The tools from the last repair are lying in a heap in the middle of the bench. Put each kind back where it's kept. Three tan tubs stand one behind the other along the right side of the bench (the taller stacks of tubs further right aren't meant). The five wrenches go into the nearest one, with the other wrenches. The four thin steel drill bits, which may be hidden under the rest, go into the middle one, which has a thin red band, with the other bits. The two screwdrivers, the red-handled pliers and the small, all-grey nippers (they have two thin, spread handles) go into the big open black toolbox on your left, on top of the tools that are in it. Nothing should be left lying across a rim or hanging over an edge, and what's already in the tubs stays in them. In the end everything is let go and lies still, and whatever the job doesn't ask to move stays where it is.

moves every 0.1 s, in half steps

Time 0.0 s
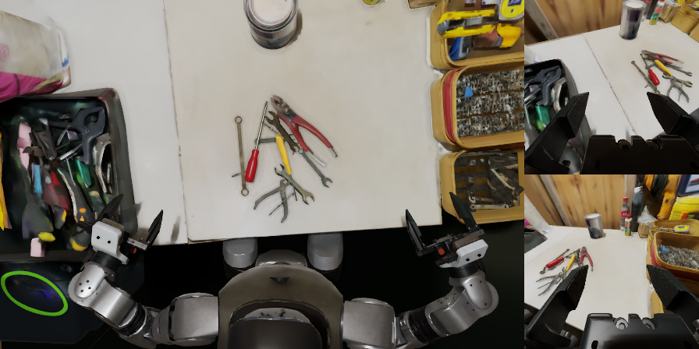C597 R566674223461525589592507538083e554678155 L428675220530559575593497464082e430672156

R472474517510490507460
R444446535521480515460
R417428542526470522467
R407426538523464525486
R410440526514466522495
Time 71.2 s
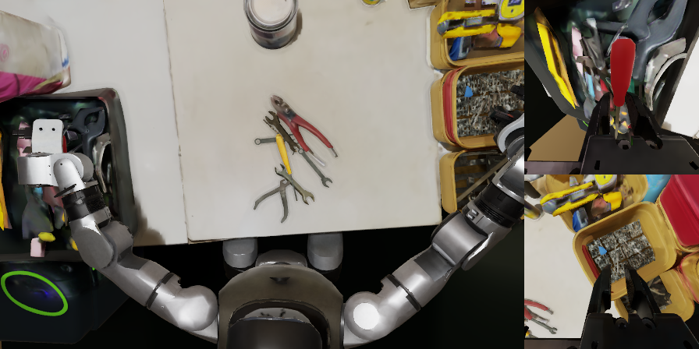C597 R598678266518586548594500466017e566641213 L381685238462593497593538502020e425645207

L490496487494498506490
L491496492496500504490
L494498494
L494498494
L497500497
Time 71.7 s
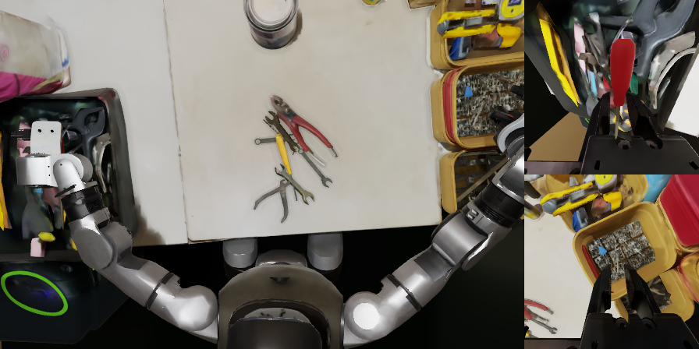C597 R598678266518586548594500466017e566641213 L380685236461592495592540501020e424645207

L499500499
hold
hold
L500512500
L503524500
L503534503501498501490
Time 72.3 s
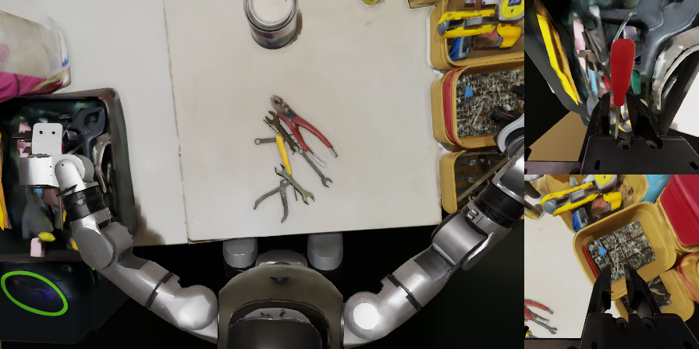C597 R598678266518586548594500466017e566641213 L379687235459591493591541501020e424646207

L507536507
L509530508
L504526504
L504530504
L504532504
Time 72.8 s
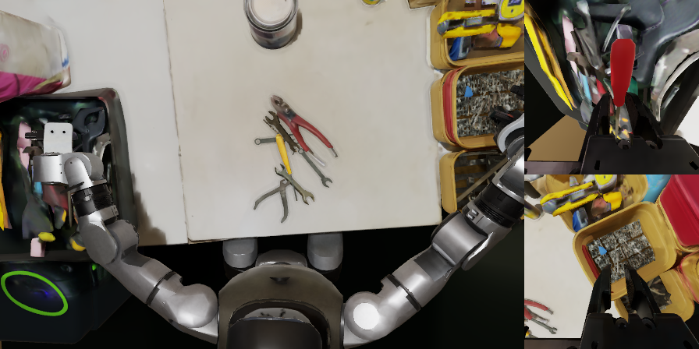C597 R598678266518586548594500466017e566641213 L380694236458591493591542501020e425649207

L504532504
L504528504
L504520504
L503510503
L503504503503500497515
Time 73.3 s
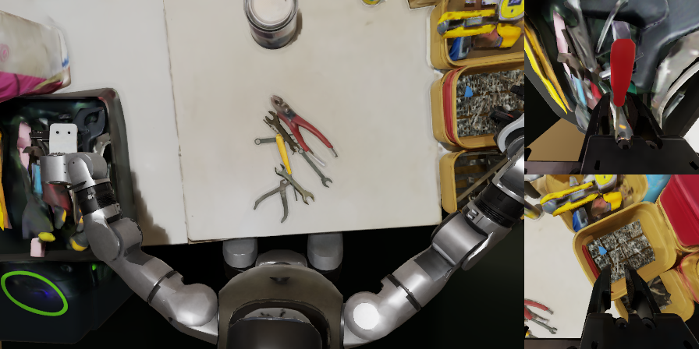C597 R598678266518586548594500466017e566641213 L379697236458591494591542502021e426651207

L504504504501500496515
L506504503501500496512
L510508504
L510508504
L509508503
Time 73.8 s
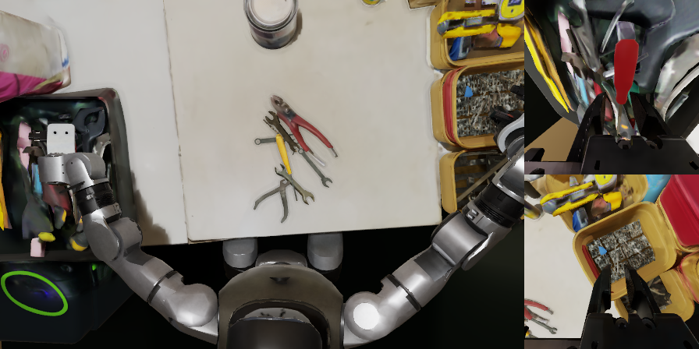C597 R598678266518586548594500466017e566641213 L378697236457590494590543502033e425651207

L509506503
L509478503
L509450503
L510416501501502501507
L504396493500498508507
L501428493497498509500
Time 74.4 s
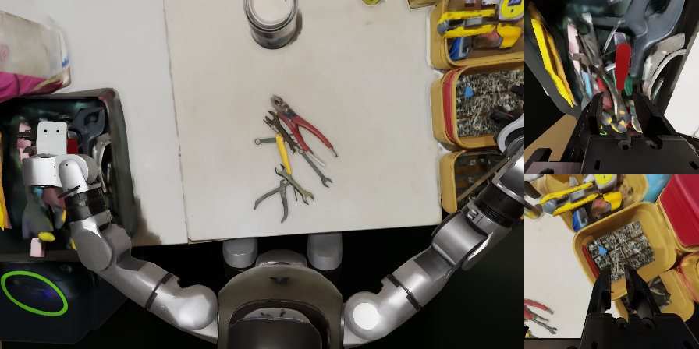C597 R598678266518586548594500466017e566641213 L383685237463593496593538502039e424645206

L499468496496500507500
L490490493497498506500
L490490496500498506500
L487490496501498507500
L487490496501498507500
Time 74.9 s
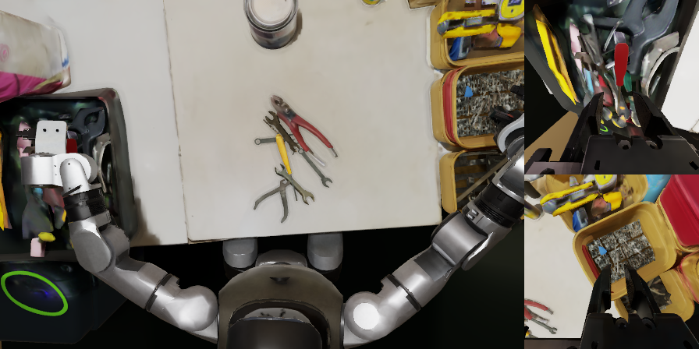C597 R598678266518586548594500466017e566641213 L384683236462592495592538500040e424644206

L490490499503498506500
L494494500
L497496500
hold
hold
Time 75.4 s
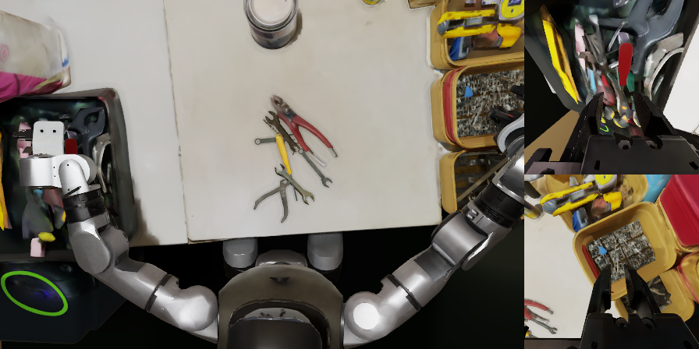C597 R598678266518586548594500466017e566641213 L383682236460592495592540502040e423643205

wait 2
L503502506497504500500e501500504
L514508520496516499500e506502508
L533516543491534497500e510506515
L559526569486554494500e516510524
L587536591482574493500e523512531
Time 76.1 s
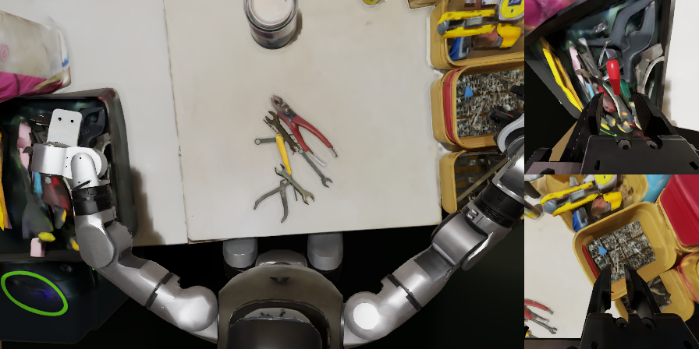C597 R598678266518586548594500466017e566641213 L389685244460592499590539479040e425645208

L613540602479590493500e527514535
L640546606477602492500e533514538
L667546602477614492500e539512541
L693546591476624490500e544510541
L716546571474630492500e550510540
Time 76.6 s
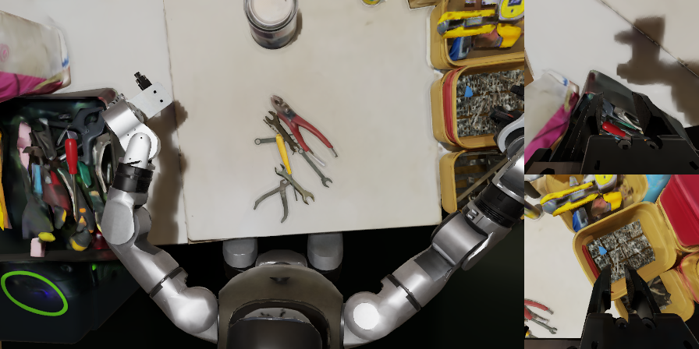C597 R598678266518586548594500466017e566641213 L421695266469594512546526415040e433648216

L730544546476632493500e554508539
L736542513476634493500e557504536
L732536481476634493500e558502532
L722532451476630493500e558500529
L697528424474624495500e555498523
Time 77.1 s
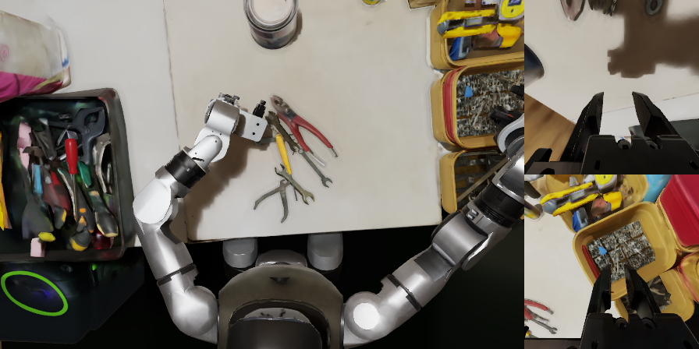C597 R598678266518586548594500466017e566641213 L469704266488598516452508412040e445649223

L672522408476616496500e554496519
L642518398477604497500e550496515
L613516398477590497500e545496511
L584510409480574497500e538496510
L557506427484556499500e528494505
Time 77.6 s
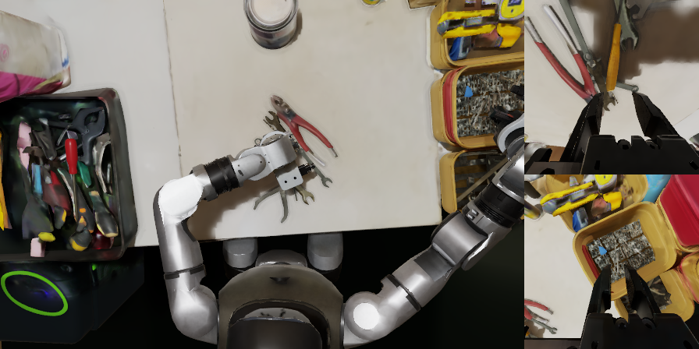C597 R598678266518586548594500466017e566641213 L494709247496600506407499462040e455649226

L538500450490536499500e520496503
L524498470493518499500e513496501
L514496486494508497500
L513494490497504497500
L513494493
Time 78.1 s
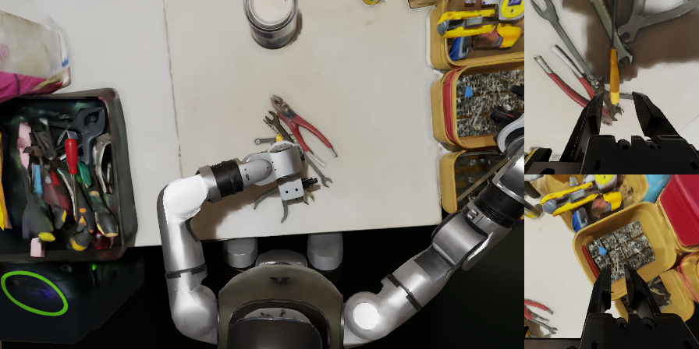C597 R598678266518586548594500466017e566641213 L497709243496600504404497473040e456649227

L511492494
L511492494
L508494494
L506496497
L504498499
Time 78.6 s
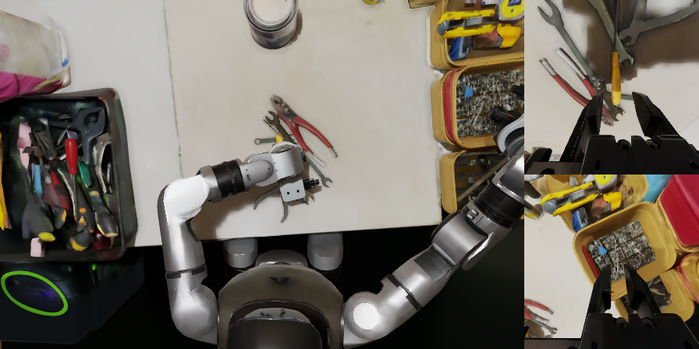C597 R598678266518586548594500466017e566641213 L497709242497600503403498474040e457648227

L504498499
hold
hold
hold
hold
L501512499490498499487
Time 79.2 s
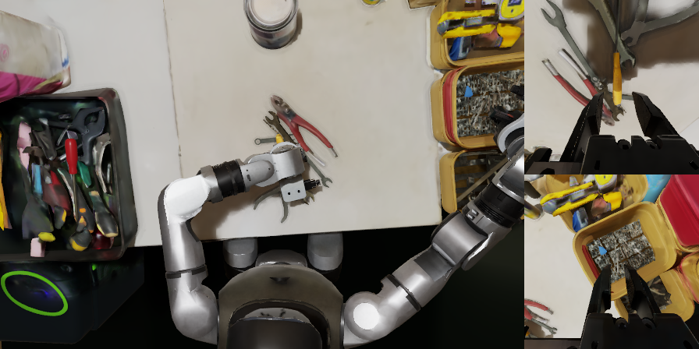C597 R598678266518586548594500466017e566641213 L498709242498600503403498474037e457649227

L501524496480496495487
L499534496473494493493
L497524497482496496500
L499522499491498497500
L499528496
